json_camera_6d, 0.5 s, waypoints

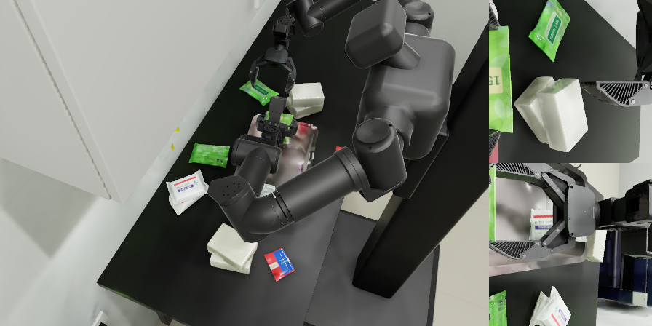R 74 -232 1367, -23 96 -15, -97 -21 15, 107. L 120 -151 1389, 22 -40 89, 97 21 -14, 89. Camera 1167, 1 -60 -80
{"right": {"position": [0.074, -0.232, 1.367], "rotation": [-0.109, -0.183, -0.977, -0.966, -0.211, 0.147], "gripper": 0.107}, "left": {"position": [0.120, -0.151, 1.389], "rotation": [0.128, -0.891, -0.436, 0.968, 0.208, -0.141], "gripper": 0.089}}

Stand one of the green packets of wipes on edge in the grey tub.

{"right": {"position": [0.074, -0.232, 1.367], "rotation": [-0.110, -0.182, -0.977, -0.966, -0.212, 0.148], "gripper": 0.108}, "left": {"position": [0.123, -0.139, 1.406], "rotation": [0.124, -0.893, -0.432, 0.967, 0.206, -0.147], "gripper": 0.067}}
